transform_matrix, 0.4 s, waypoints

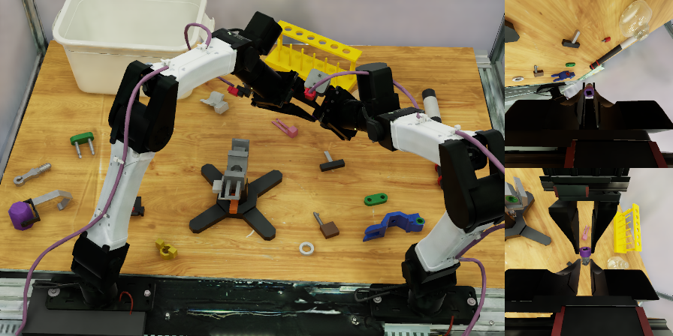R 348 -126 155, 60 62 -50, 80 -43 43, 16. L 363 -90 164, 5 -65 -76, 80 -43 42, 21. Camera -668 0 1199, 64 2 -77, 3 -100 0
right matrix: -0.054 0.795 0.604 0.348 0.657 -0.427 0.621 -0.126 0.752 0.431 -0.500 0.155; gripper: 0.016
left matrix: 0.600 0.799 0.048 0.363 0.624 -0.429 -0.653 -0.090 -0.501 0.422 -0.755 0.164; gripper: 0.021

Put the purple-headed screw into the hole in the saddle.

right gripper: 0.027
left matrix: 0.600 0.798 0.050 0.363 0.624 -0.428 -0.654 -0.090 -0.501 0.424 -0.755 0.164; gripper: 0.000
